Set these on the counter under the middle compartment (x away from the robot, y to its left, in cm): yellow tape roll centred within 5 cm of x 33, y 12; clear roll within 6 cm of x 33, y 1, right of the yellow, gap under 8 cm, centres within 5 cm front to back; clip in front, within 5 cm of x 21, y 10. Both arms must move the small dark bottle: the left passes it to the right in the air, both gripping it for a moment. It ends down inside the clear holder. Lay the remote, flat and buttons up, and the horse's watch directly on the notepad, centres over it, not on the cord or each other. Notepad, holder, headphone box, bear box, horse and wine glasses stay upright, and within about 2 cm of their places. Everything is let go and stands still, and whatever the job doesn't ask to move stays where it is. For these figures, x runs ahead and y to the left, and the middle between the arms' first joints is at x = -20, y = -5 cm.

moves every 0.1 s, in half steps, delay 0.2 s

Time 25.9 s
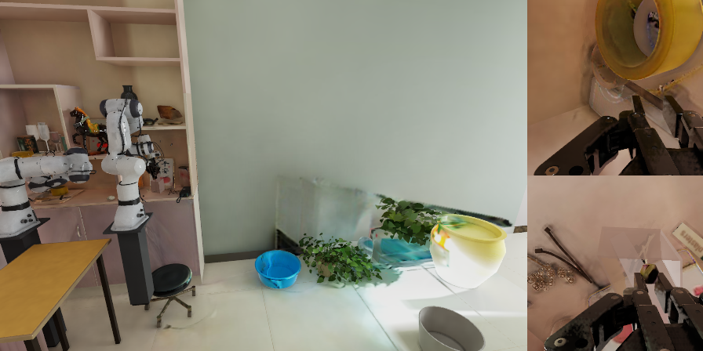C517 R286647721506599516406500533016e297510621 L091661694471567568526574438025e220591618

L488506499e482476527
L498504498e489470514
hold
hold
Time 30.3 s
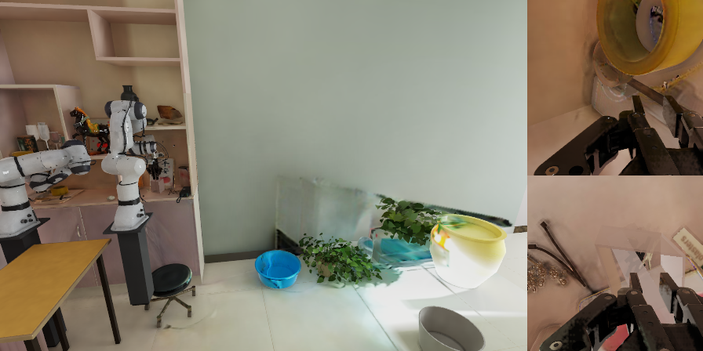C517 R286650724502600505404501526025e299513628 L089661695472567569525574438025e216582624

hold
L493508521
L489518543
L482526553e466496546
L481528549e464492545
L496516538500502500500
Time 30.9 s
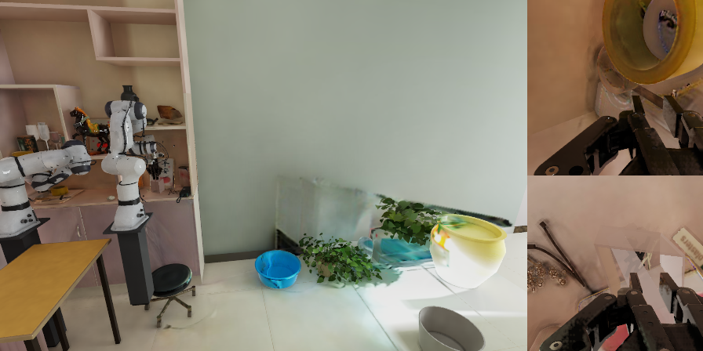C517 R286650724502600505404500526025e299513628 L087664702472567569525574438025e214583628

L508510530
L522506519500510500500
L530504521500516500500e498488500
L538500523500520500500e498480500
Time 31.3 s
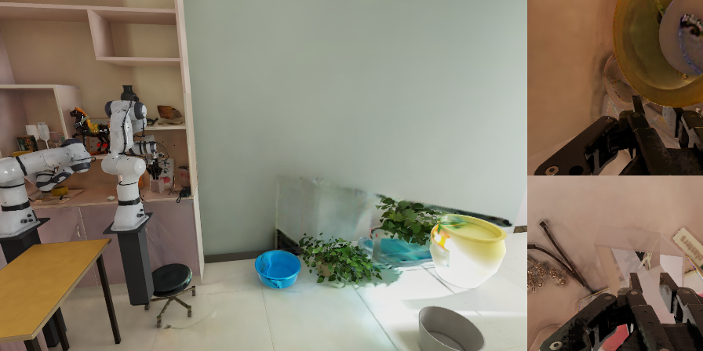C517 R286650724502600505404500526025e299513628 L089666709475567570522574436025e210580632

L540498521500518500500
L549500521500516498500
L553504518500514498500
L556502516500514500500
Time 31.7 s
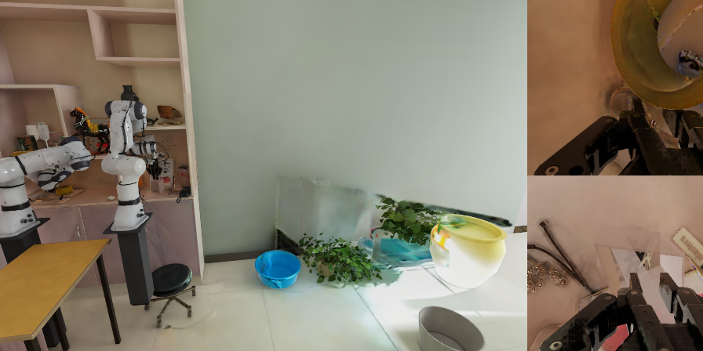C517 R286650724502600505404500526025e299513628 L097666714485567573514574434025e211578631

L554502514500512500500e513480478
L555502510500510500500e511476478
L554504508500510500500
L556508506500508500500
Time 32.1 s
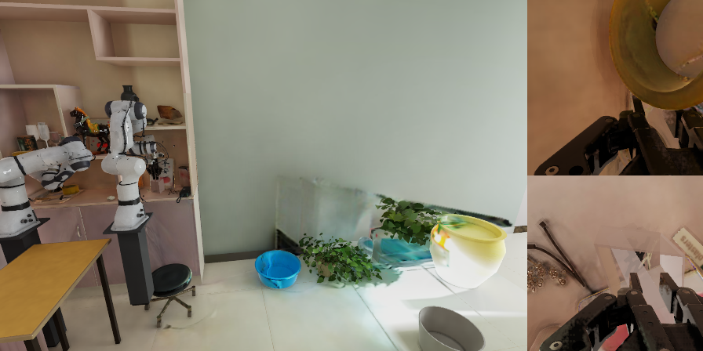C517 R286650724502600505404500526025e299513628 L108666717491567574508574434025e214576626

L556510504500506500500
L556510504
L556508504500502500500e515482470
L554506504e510480473
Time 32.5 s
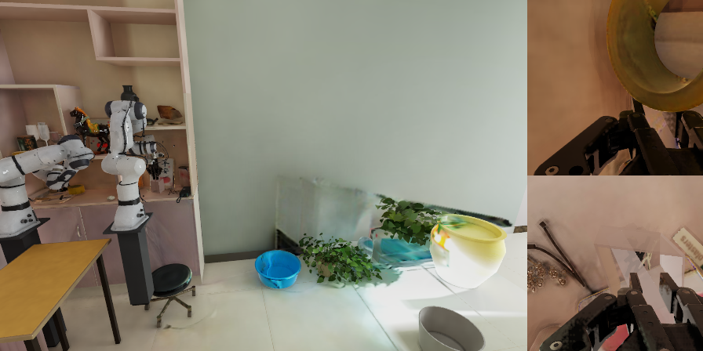C517 R286650724502600505404500526025e299513628 L118667719494567574505574433025e216573622

L554506504500502498500
L553506503
L555510502
L557506502
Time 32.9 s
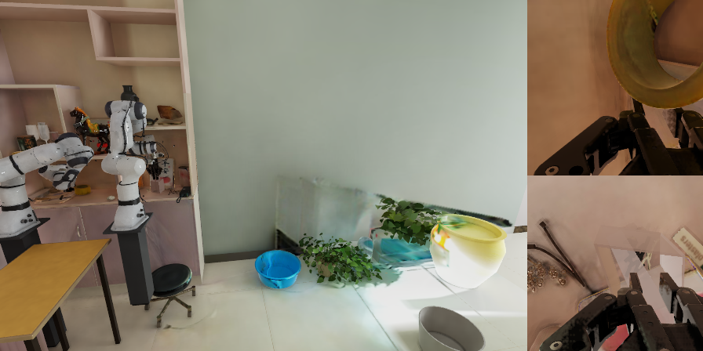C517 R286650724502600505404500526025e299513628 L129668720495567574505574433025e219570615

L553504501
L531500499
L524502501
L524502501e511512480
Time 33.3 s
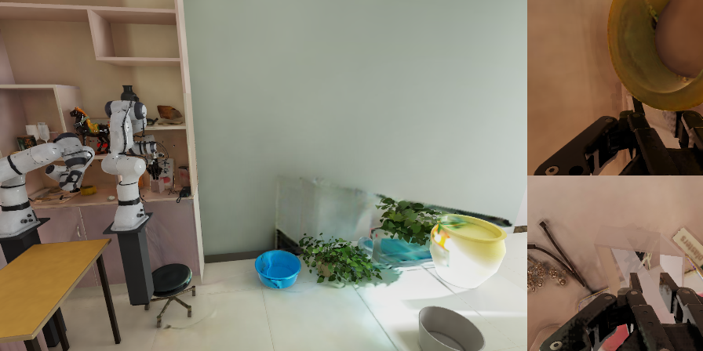C517 R286650724502600505404500526025e299513628 L139669720495567574505574433025e222570609

L531502500e514516474
L523502497
L515502499
L510502500
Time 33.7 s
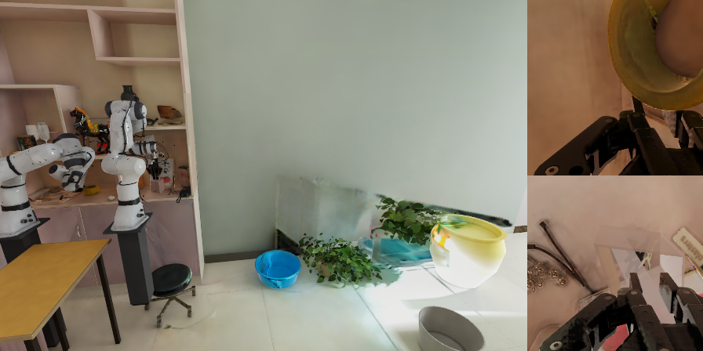C517 R286650724502600505404500526025e299513628 L144669720495567574505574433025e223570606

L514502501
L518502500e510516482
L518502500e511520480
L513502499
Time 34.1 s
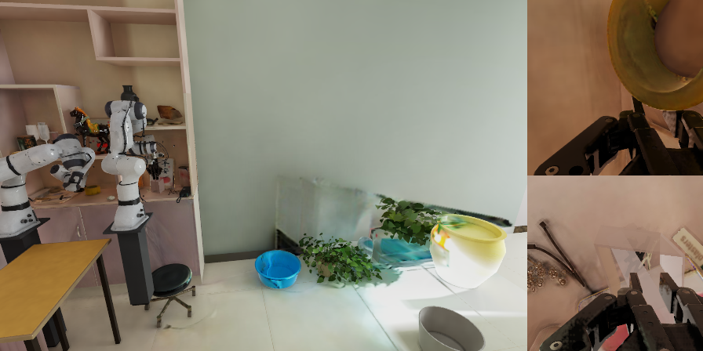C517 R286650724502600505404500526025e299513628 L147669721495567574505574433025e224571604

L504502499
hold
hold
hold
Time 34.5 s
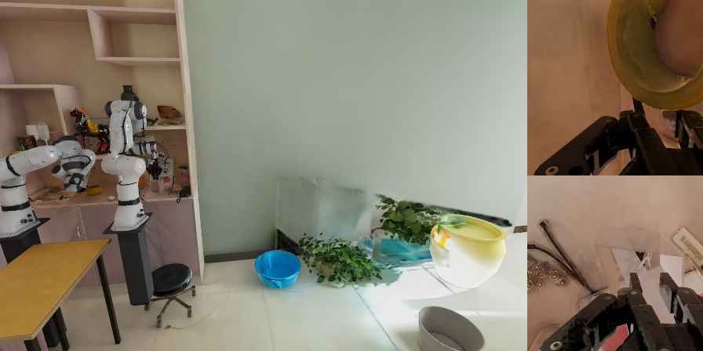C517 R286650724502600505404500526025e299513628 L148669721495567574505574433025e225572602

hold
L486494491500496498500
L467484481501490496500
L463480480501482494500
L477482485502476492500e500490490
L486488489504470491505e503500486
L490492488504466491505
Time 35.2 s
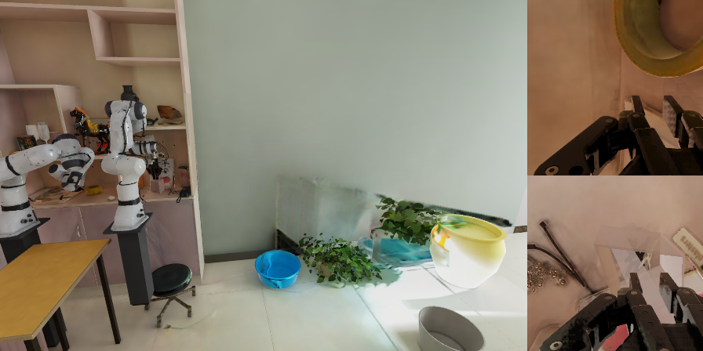C517 R286650724502600505404500526025e299513628 L141665717487567574519574436026e224570602

L490494488506462489506
L490490492508462490500e504508491
L485490493510464490505e509524488
L484496488510464492500
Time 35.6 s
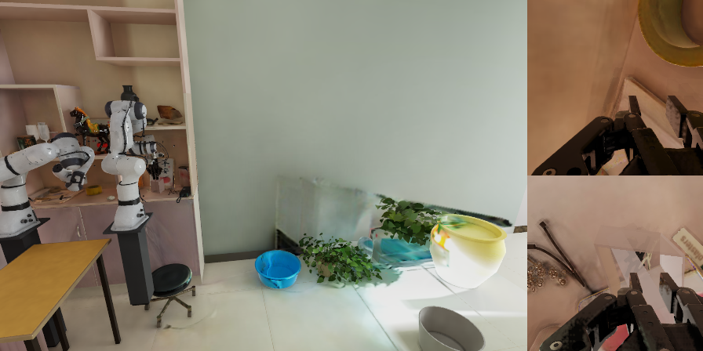C517 R286650724502600505404500526025e299513628 L139663715475565572539575446033e224569601

L488496487512464492505
L488490491516464491500e505518497
L481492492516466491505e507530495
L480498488516468491500
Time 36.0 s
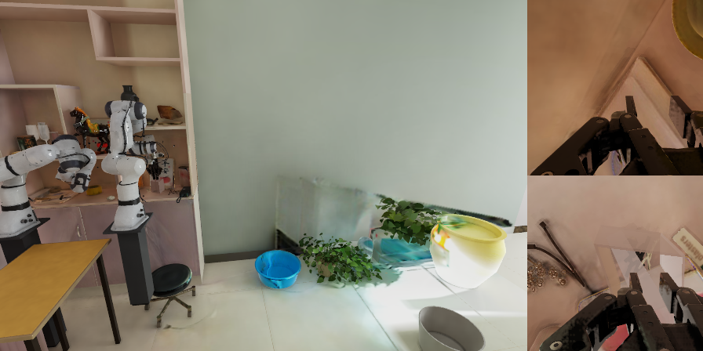C517 R286650724502600505404500526025e299513628 L135661712459560569558575469039e225573600

L482496488518468492506
L479492491521468490500
L473494494523468489508e503534505
L471498494523470489500e505544503
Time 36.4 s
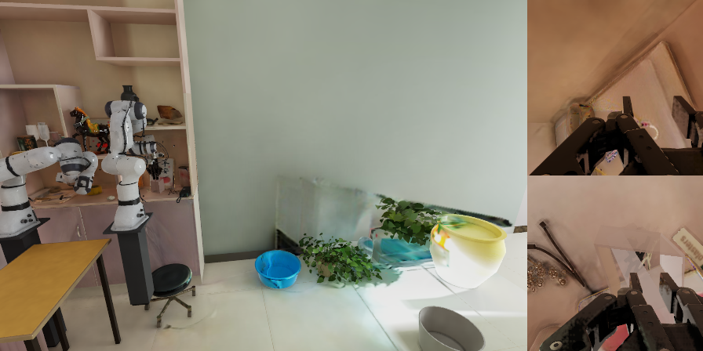C517 R286650724502600505404500526025e299513628 L132660710449555566567574491046e226577600

L468502489523474489508
L469500491524474485505
L462496496524476483510
L458498497525478481506
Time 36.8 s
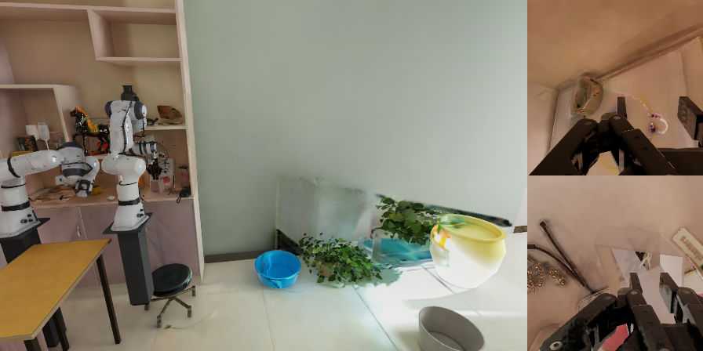C517 R286650724502600505404500526025e299513628 L125660708441550563574565518055e226583602

L451502498525480479512
L447506497524482476507
L445506498522484474514
L442506502520486472509
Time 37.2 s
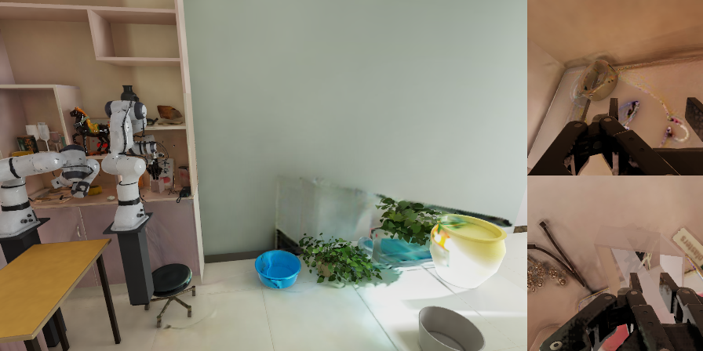C517 R286650724502600505404500526025e299513628 L116661707438548562578548541069e225587606

L438506503519488469508
L440508503515490468500
L460504504509496479500
L471502504506498483500e496518511
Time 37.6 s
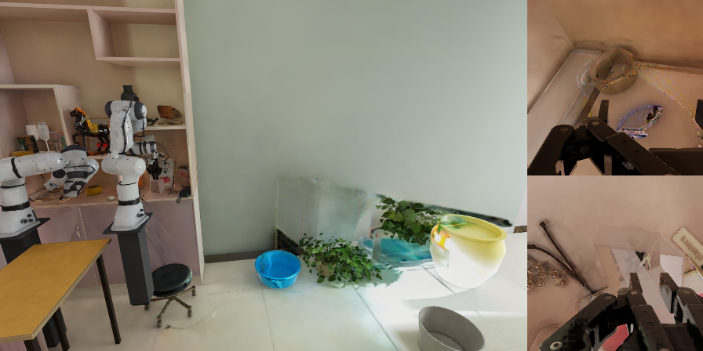C517 R286650724502600505404500526025e299513628 L102663708444553563582522554080e223588612

L477504503505498485500e500534502
L470508496503498484500
L473506500505498487500
L480500506504498489500e489498520
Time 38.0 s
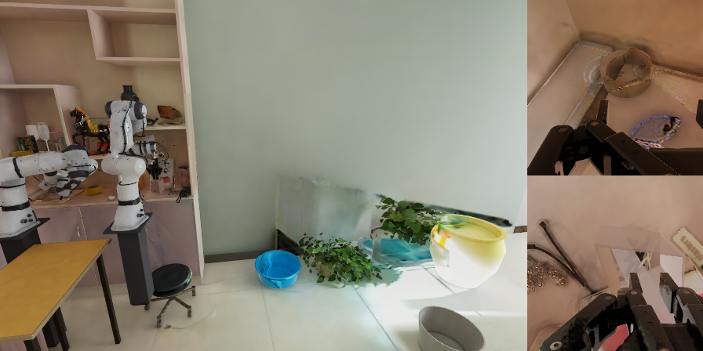C517 R286650724502600505404500526025e299513628 L097664708449557564582512556080e221588617

L483500504502498492500e494508511
L488504499501498494500
L488502499501500494500
L485502501502500492500
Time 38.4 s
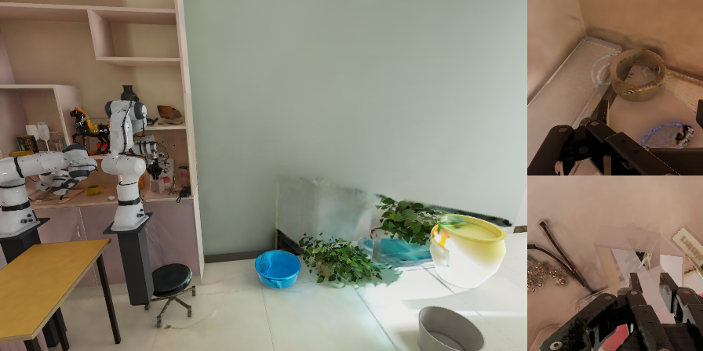C517 R286650724502600505404500526025e299513628 L093664709452559565582504557080e219589621

L483500502502500492500
L491500502
hold
L504500499
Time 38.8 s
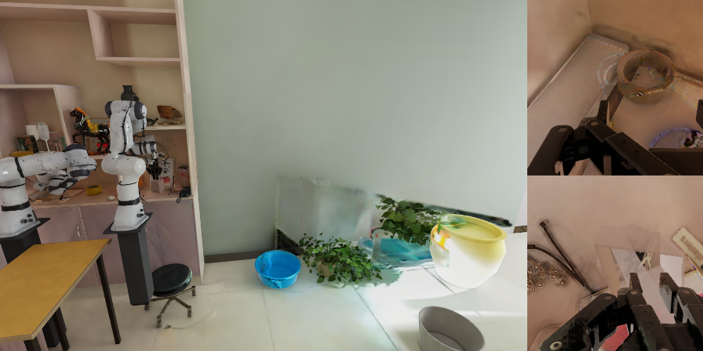C517 R286650724502600505404500526025e299513628 L091665709454560565582500557080e218589622

hold
hold
hold
hold
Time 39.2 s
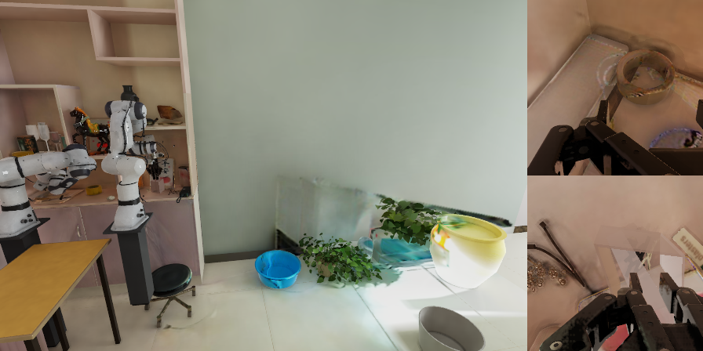C517 R286650724502600505404500526025e299513628 L091665709454560565582500557080e217589623

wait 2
L491514514
L484524525
L482524525
L483518521
L492512519
L492514519e485498521
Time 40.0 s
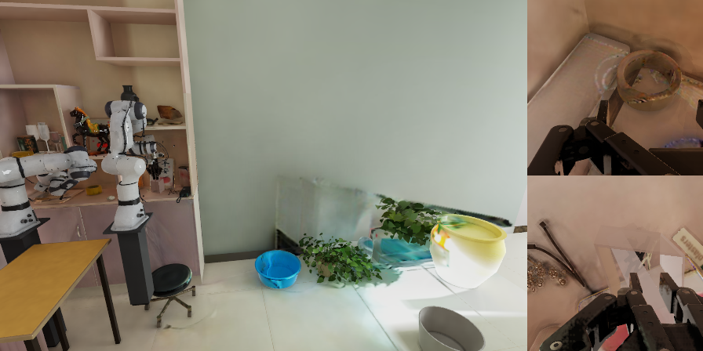C517 R286650724502600505404500526025e299513628 L088669713454560565582501557080e215592627

L488510510e485494521
L490506510
L494502511
L493504515
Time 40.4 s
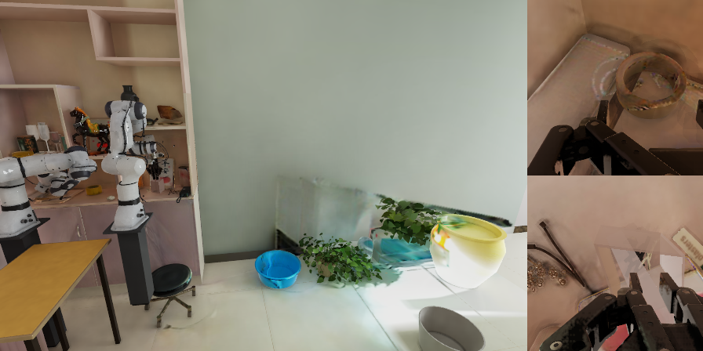C517 R286650724502600505404500526025e299513628 L087671715454560565582500557080e213593630

L489506514
L489506514
L492504509e488490516
L497502505500500500460e492486510
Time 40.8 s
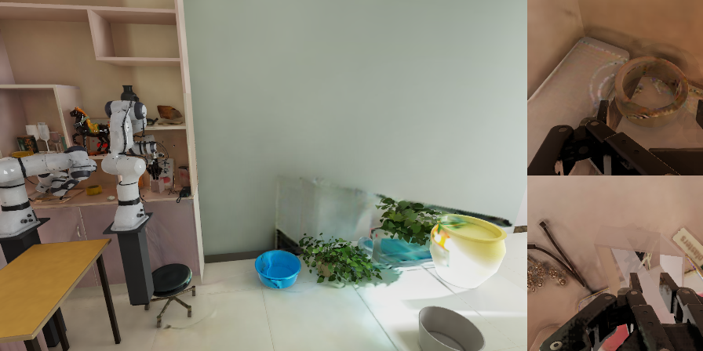C517 R286650724502600505404500526025e299513628 L085672718454560565582500557080e211593631

L500500502500498500460
L500500502500500500464
L500500502500500500475
L500500502500500498478
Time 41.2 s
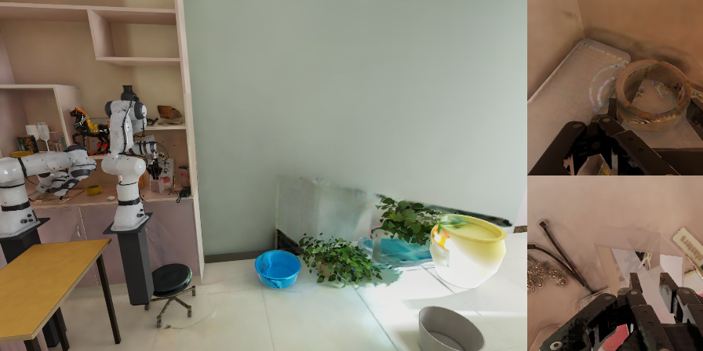C517 R286650724502600505404500526025e299513628 L085672718454560565582501558062e210592633

L500500502500500498478
L500500502500500500478
hold
hold
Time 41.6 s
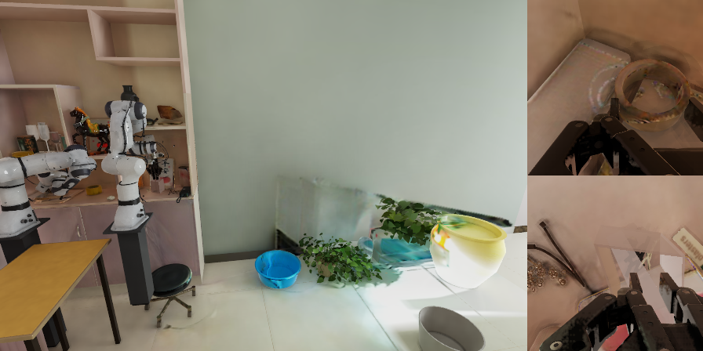C517 R286650724502600505404500526025e299513628 L085672718454560565582500558062e210591633

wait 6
L530482486492496509490
L557462473484492519490
L584458473483492523490
L580472479484496519490
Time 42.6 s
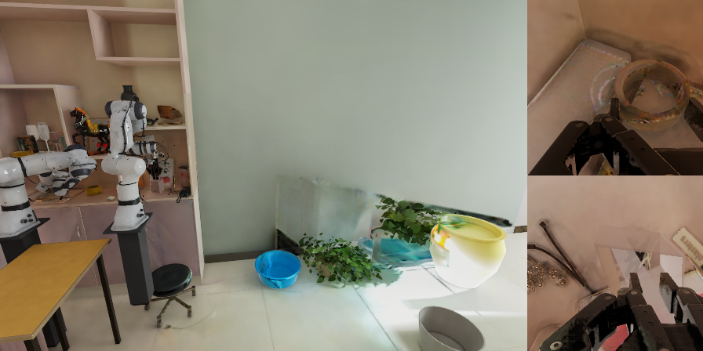C517 R286650724502600505404500526025e299513628 L089669716448560560580510560062e212589630

L556490479484494517490
L555488483487496512490e512470472
L568482486492500509490e516462465
L571480476492504509490
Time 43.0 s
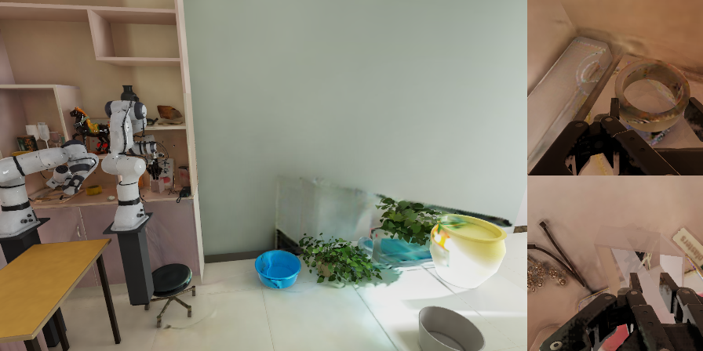C517 R286650724502600505404500526025e299513628 L104664713439559552576526560062e218580620

L567484474494506507490
L567482484495508503490
L562482481498508502490
L566482478498508500490
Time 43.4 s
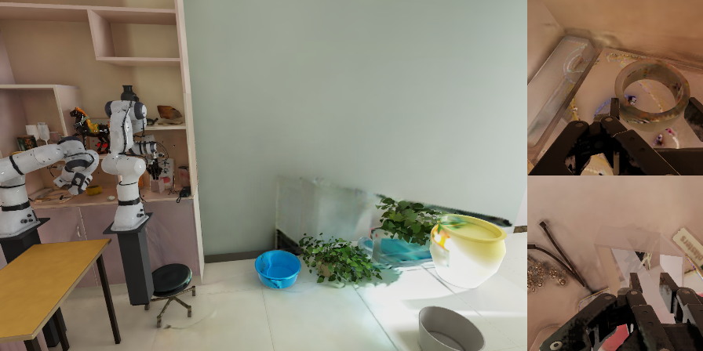C517 R286650724502600505404500526025e299513628 L119661709438558553577532555062e221573612

L570484478500512498490
L568486480500512498490
L567484482503514497490
L567486482503514495490
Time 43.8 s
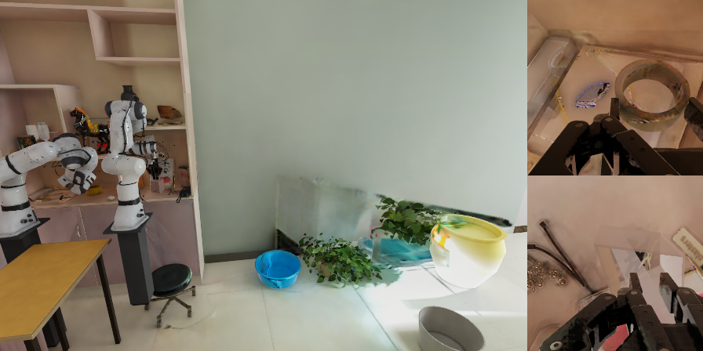C517 R286650724502600505404500526025e299513628 L135658705443558559582531548062e224568599

L567484482504516493490
L567488482506518493490
L568490486506518491490
L566490488506518491490
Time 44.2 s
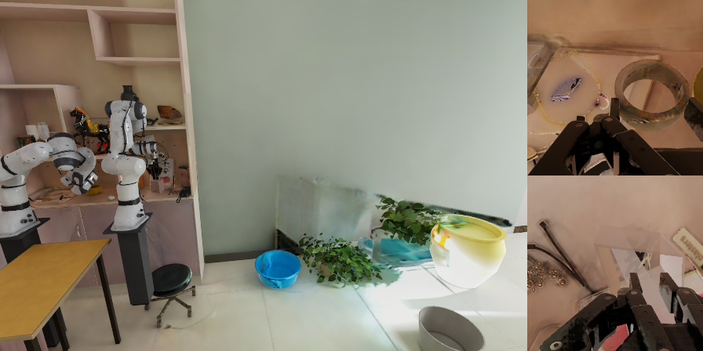C517 R286650724502600505404500526025e299513628 L148655703452559565588527540062e226567587

L568492490506518489490
L569494494509520488490
L569498494509520488490e500544414
L568502498509520488490e499556420
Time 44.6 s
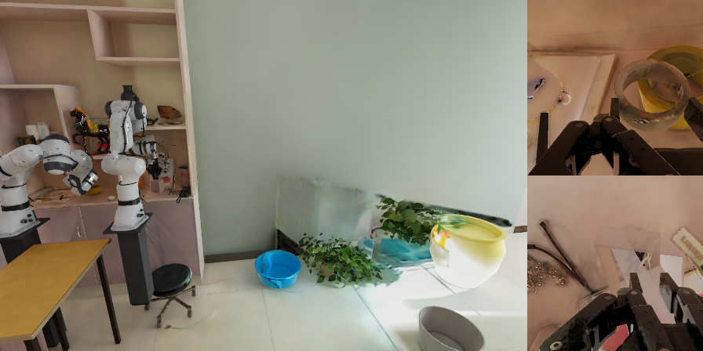C517 R286650724502600505404500526025e299513628 L163654701466558574594518529062e226570572

L567506502509518488490
L566508508509518488490
L559518519504514489490
L555526528502512490490
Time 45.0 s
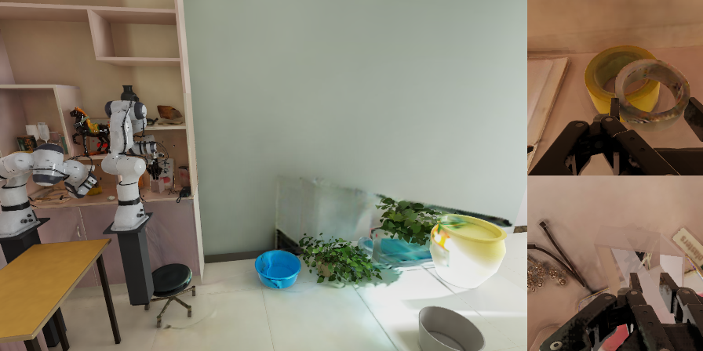C517 R286650724502600505404500526025e299513628 L179656702483556581599507515062e226580559

L551530531502510490490e503562497
L539538537500504492490e506562511
L524542532497500497490
L518536530494498499490
